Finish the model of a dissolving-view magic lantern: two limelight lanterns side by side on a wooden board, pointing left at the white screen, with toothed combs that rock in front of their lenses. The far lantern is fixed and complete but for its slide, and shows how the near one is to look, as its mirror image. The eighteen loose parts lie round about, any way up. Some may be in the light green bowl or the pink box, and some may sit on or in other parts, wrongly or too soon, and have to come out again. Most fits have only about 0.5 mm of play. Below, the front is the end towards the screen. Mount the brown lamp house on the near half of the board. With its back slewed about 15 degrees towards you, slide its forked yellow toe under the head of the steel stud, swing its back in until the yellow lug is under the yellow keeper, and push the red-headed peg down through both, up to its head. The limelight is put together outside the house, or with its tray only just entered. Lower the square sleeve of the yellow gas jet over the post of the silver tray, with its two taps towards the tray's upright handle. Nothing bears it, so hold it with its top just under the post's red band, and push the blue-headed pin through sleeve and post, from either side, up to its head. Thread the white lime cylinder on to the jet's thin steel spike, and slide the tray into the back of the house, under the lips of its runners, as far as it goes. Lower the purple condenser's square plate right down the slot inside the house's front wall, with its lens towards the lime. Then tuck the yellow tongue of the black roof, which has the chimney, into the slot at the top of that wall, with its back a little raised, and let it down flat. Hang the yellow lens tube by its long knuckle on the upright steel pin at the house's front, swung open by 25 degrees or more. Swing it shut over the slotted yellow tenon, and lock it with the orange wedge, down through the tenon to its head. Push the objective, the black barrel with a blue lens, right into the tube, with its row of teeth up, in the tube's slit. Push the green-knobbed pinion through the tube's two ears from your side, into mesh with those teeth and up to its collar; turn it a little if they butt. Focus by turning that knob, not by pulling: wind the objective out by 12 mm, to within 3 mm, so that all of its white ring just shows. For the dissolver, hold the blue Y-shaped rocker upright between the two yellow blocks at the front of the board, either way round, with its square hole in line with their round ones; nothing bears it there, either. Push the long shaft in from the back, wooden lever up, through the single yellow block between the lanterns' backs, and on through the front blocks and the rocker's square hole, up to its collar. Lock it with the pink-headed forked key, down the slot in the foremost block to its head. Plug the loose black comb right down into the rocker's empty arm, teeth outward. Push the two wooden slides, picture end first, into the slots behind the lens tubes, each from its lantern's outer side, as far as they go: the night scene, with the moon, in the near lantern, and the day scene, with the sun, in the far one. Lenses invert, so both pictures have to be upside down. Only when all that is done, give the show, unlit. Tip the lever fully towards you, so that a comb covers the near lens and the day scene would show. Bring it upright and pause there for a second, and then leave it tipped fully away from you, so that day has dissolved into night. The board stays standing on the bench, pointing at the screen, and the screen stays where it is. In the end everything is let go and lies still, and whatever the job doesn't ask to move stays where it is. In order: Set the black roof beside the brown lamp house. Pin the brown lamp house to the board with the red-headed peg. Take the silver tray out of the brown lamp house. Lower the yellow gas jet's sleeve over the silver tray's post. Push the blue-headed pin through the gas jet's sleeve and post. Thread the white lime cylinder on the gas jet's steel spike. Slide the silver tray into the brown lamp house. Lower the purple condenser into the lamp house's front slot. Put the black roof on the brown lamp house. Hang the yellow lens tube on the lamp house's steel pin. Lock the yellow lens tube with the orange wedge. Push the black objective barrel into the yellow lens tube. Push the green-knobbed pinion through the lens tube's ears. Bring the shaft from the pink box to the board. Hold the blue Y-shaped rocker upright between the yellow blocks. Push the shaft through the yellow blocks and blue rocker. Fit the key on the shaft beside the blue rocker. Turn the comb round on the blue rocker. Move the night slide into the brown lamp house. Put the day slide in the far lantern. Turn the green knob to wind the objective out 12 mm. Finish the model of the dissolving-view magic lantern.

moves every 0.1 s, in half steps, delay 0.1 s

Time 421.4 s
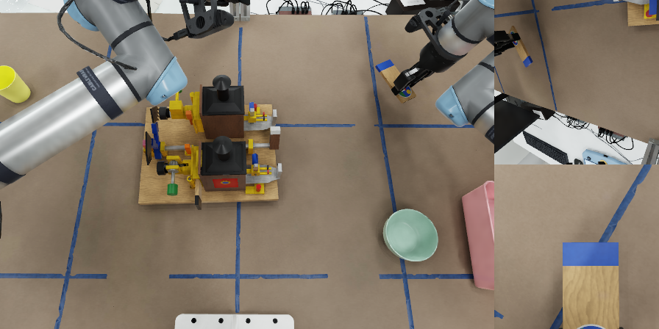C570 R601683370482598503587514547049 L504624384557569544419557514026

R318420503507506550490
R318422503507506548490
R322424501505506546490
R322424501505506546490
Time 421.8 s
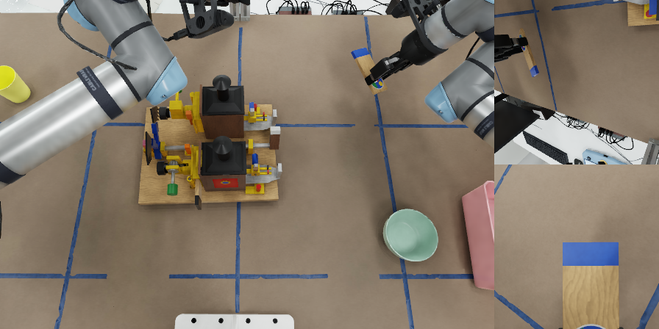C570 R581674371465593506584528546049 L504624384557569544419557514026

R322422501505506546490
R320422501505506548490
R318420501505506550490
R320422503503506550490
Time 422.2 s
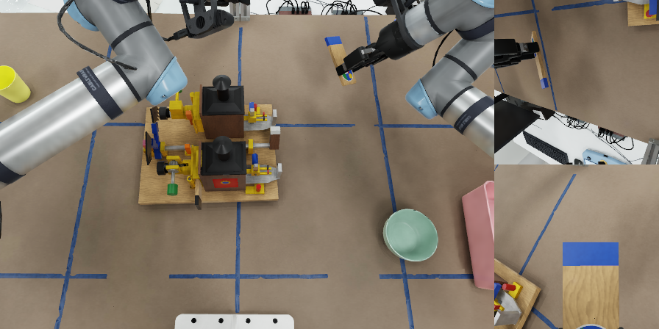C570 R560666371448585510579543545049 L504624384557569544419557514026

R324422503503504548490
R324422503503504548490
R326422502503504548490
R350432501503504542490
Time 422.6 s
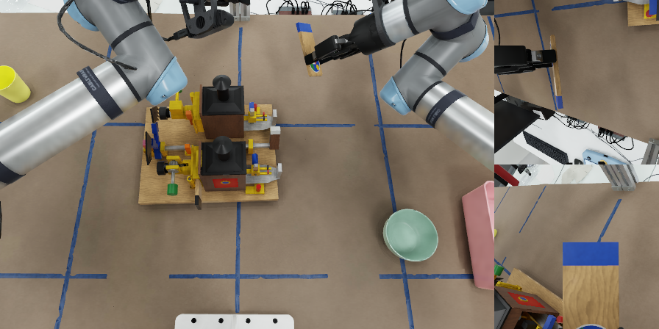C570 R535656372431571512568559544049 L504624384557569544419557514026

R374442502502504536490
R416460501501502524490
R448474501501502516490
R472484500500500508490
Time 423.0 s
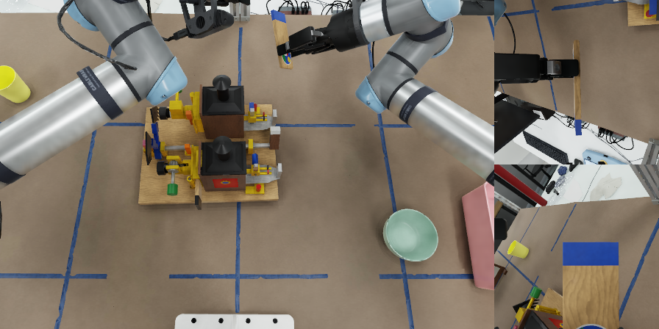C570 R519649372421560514559568543049 L504624384557569544419557514026

R486490501
R494494500
R496496500
hold
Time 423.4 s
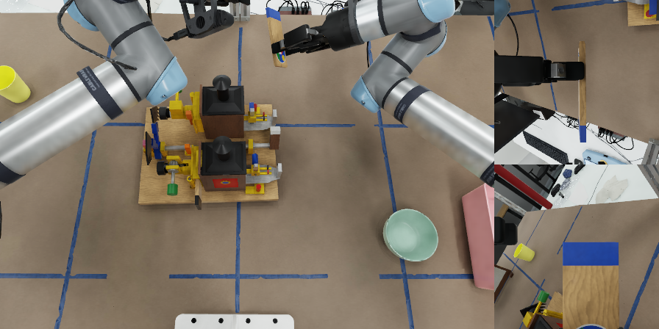C570 R517648372420558514557570543049 L504624384557569544419557514026

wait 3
L518524501498500502500
L534548502
L544560505
L549562509498498502500
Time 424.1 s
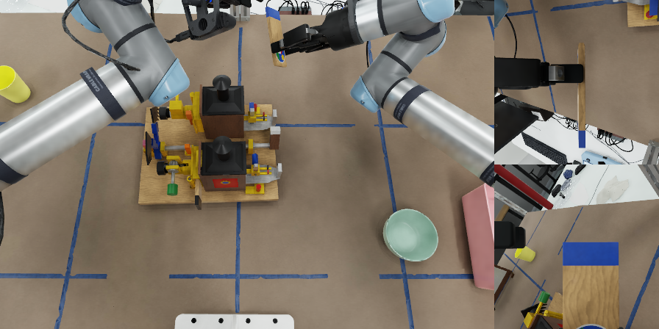C570 R517647372419558514557570543049 L505625385557570544419557514026

L545556513
L539548518
L529534514
L521524511
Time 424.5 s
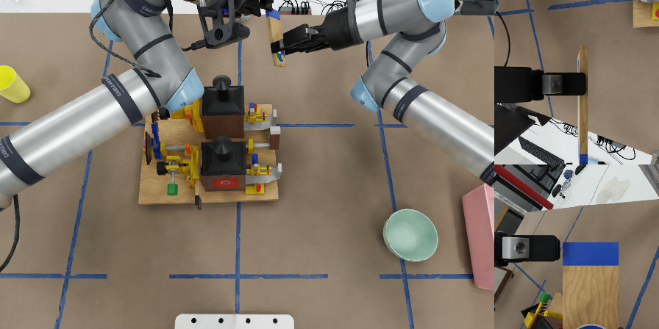C570 R517647372419558514557570543049 L511633386556571543418556513026

L515516509
L512510505
L508506504
L506504502
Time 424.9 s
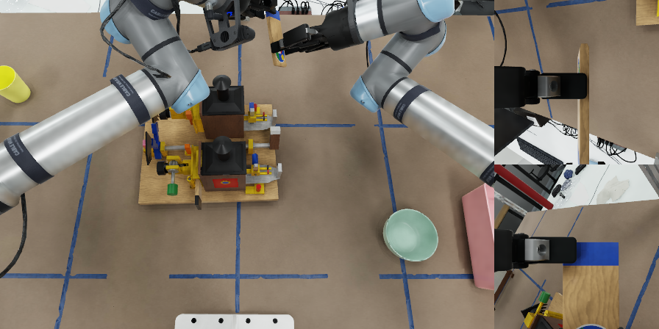C570 R517647372419558514557570543049 L512636387556571543418556513026

L504502502500500500475
L504500502500500500475
L504500500500500500475
hold
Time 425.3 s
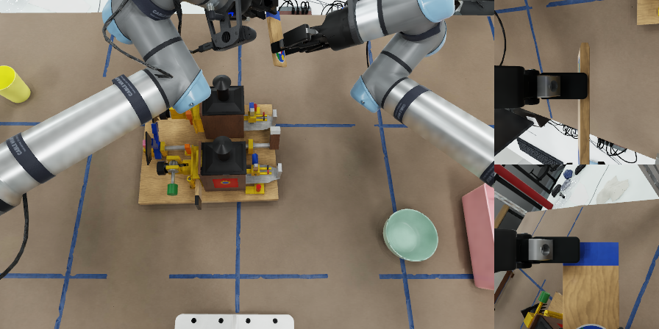C570 R517647372419558514557570543049 L513636388556571543418556513026

L502500500500500500488
L500500500500500500492
L500498500500500500492
R500498500500500500522 L500498500500500500492
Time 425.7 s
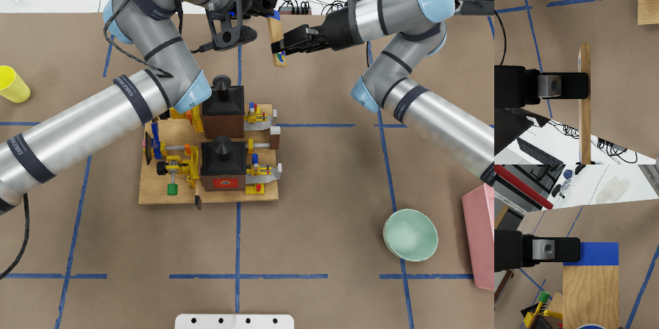C570 R517647372419558514557570543049 L513636388556571543418556513008

R500498500500500500522
R500498500500500500522
R500498500500500500522
R500500500500500500520
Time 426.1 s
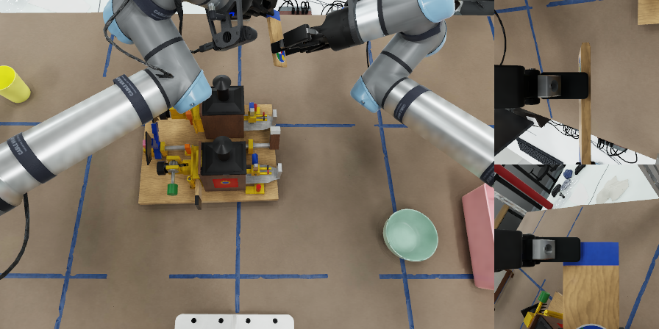C570 R517647372419558514557570543051 L513636388556571543418556513008

R502500502500502500505
hold
hold
hold
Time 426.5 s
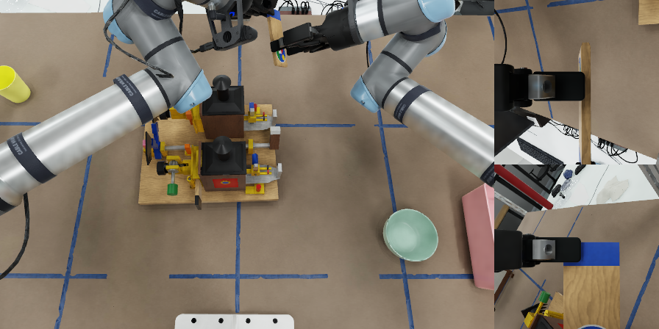C570 R517647372419558514557570543071 L513636388556571543418556513008

hold
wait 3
R518488495 L460528502489500517492
R536474492 L422556505476500532492
R551462489 L384578507465500548492
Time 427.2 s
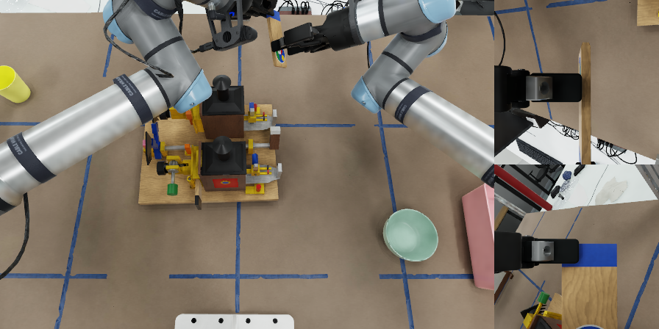C570 R517647372420558515558570543071 L512637387554572542417555512008

R561454486 L358590507455500557492
R536472462490498495500 L344598505450498563492
R508490437477496491500 L338600506448498565492
R467514414463494484500 L340602506448498563492
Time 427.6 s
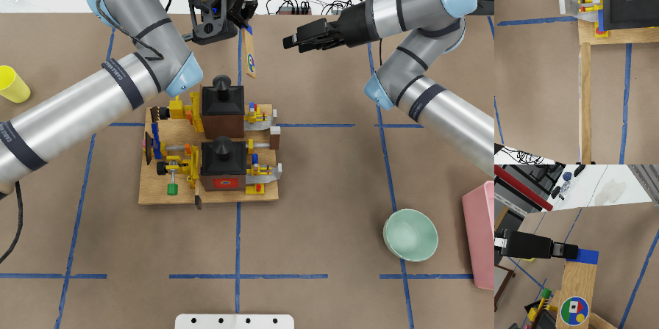C570 R523643369420558514558570542071 L497648389536589529407536504008

R436532398453494479500 L344604505450498563492
R402546396444492475500 L366600502455498555492
R382552401442492473500 L386596499463498546492
R383544421449494477500 L421586493474498532492
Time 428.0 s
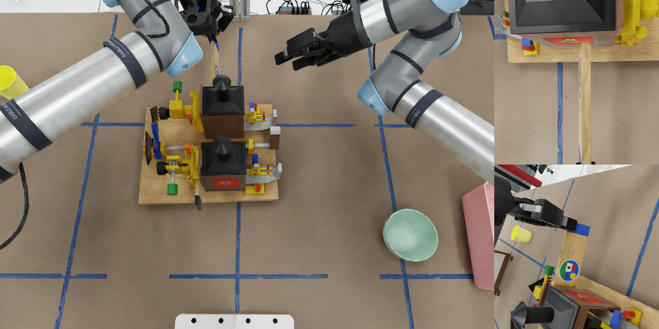C570 R519645360424565503562571533071 L480659389513598512401514499008

R392536438457494481500 L451578491483500521492
R425526460469496486500 L473556492491500511492
R453516477481498491500 L489540491496500506492
R471508488490498495500 L498524494
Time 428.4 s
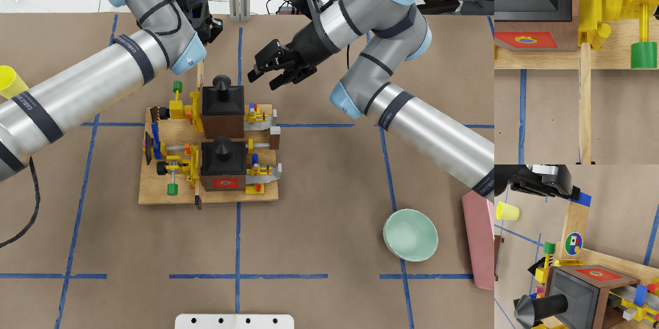C570 R505651351431571486568571519071 L470670389500600501400500497008

R486504493 L502512496
R490502497 L504506496
R494500496 L504504498
R496500498 L504502498
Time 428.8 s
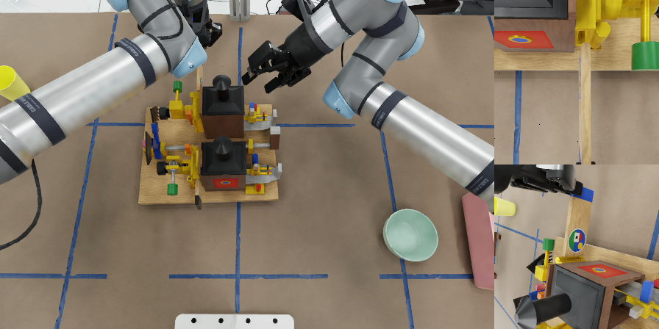C570 R503652350432572484570570517071 L470672388499600501400499497008

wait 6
L500500498
L500500496498500500492
L500500494
L500500492
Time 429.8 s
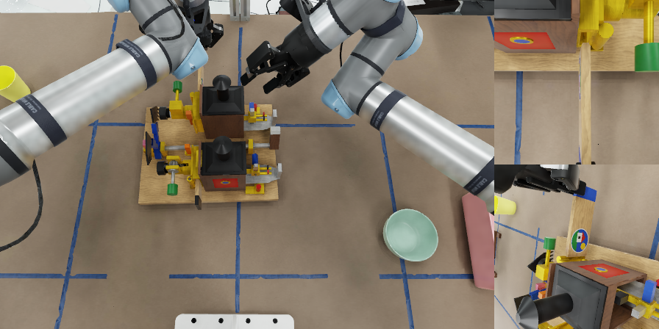C570 R502652350432571483569570517071 L470672388499600501400499497008

L500500492
L500500492
L497504490
L497504490
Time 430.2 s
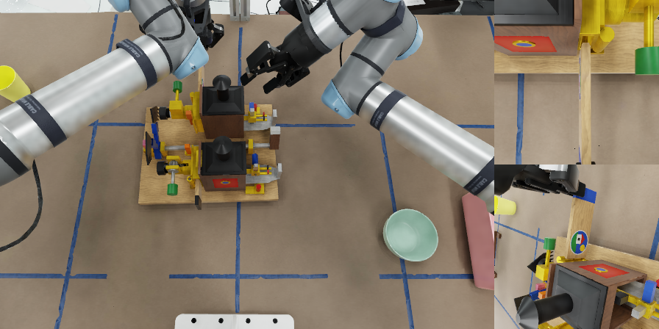C570 R502652350432571483569570517071 L471672387499600500400499498008

L497504490
L498504492
L498504492
L495504490
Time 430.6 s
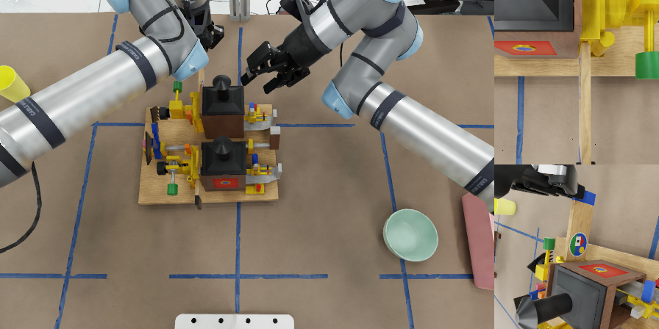C570 R502652350432571483569570517071 L471672386499600500400499498008

L495502490
L495502490
L497504490
L497504490
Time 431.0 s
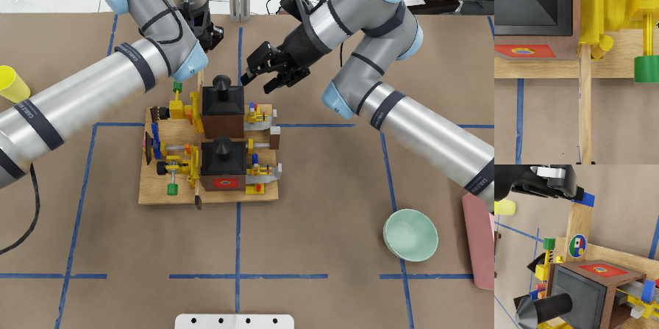C570 R502652350432572483569570517071 L471672386499600500400499498008

L497504490
L498504492
L498504494
L498502496
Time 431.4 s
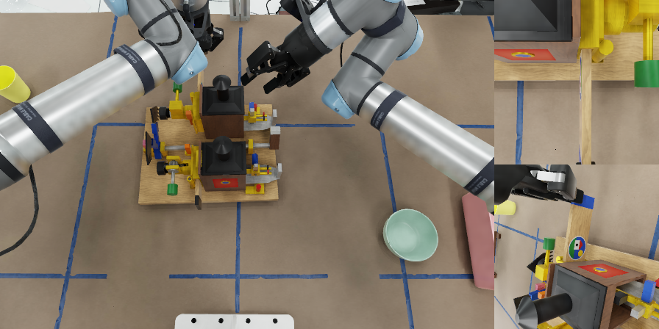C570 R502652350432572483569570517071 L471672385499600500400499498008

L498502498
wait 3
L500502492
L499502484
L501502478
L500500474
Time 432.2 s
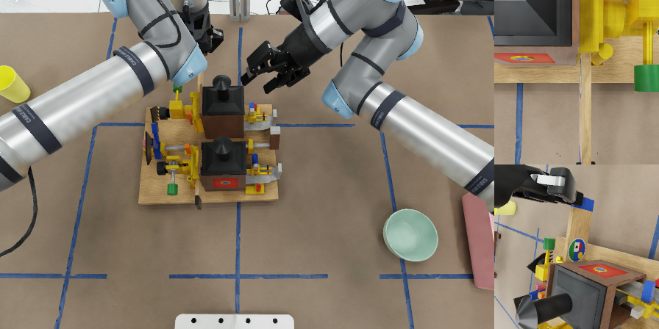C570 R502652350432572483569570517071 L470672383499600500400499497008

L500500474
L500500472
L502500472
L502500472
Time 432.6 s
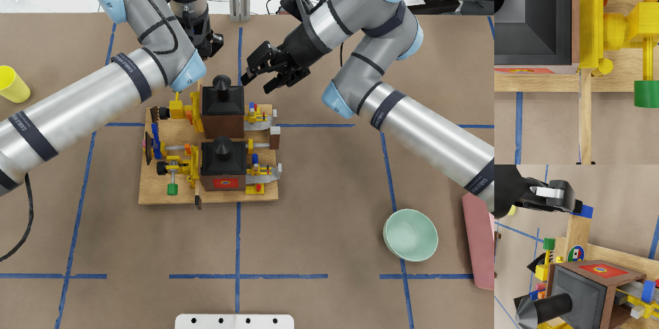C570 R502652350432572483569570517071 L470672381499600500400499497008

L502500472
L502500472
L501500478
L501500486
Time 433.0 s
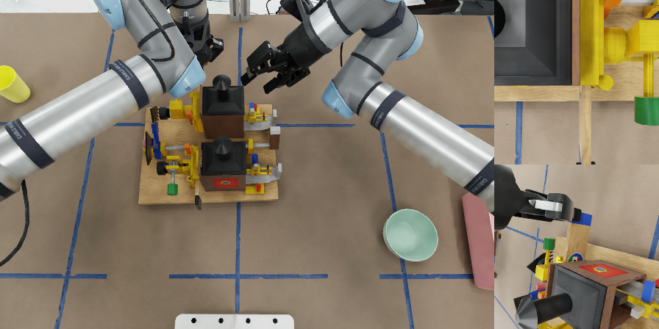C570 R502652350432572483569570517071 L471672377499600500400499497008

L502498492
L502498496
hold
hold
